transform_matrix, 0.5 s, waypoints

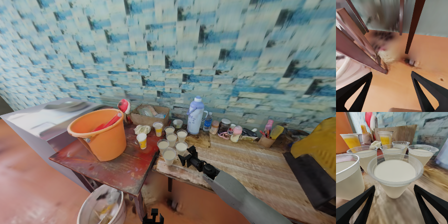R 618 -58 49, 80 56 -22, 58 -82 0, 87. L 376 162 -301, 79 10 -61, 1 -99 -14, 90. Base. Camera 148 60 657, 88 0 -48, 0 -100 0
right matrix: 0.179 0.576 0.798 0.618 0.129 -0.818 0.561 -0.058 0.975 0.003 -0.221 0.049; gripper: 0.087
left matrix: 0.618 0.015 0.786 0.376 -0.100 -0.990 0.097 0.162 0.780 -0.139 -0.610 -0.301; gripper: 0.090
base: 0.000 0.000 0.000

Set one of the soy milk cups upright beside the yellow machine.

right matrix: 0.182 0.574 0.799 0.633 0.129 -0.819 0.559 -0.047 0.975 0.001 -0.223 0.049; gripper: 0.079
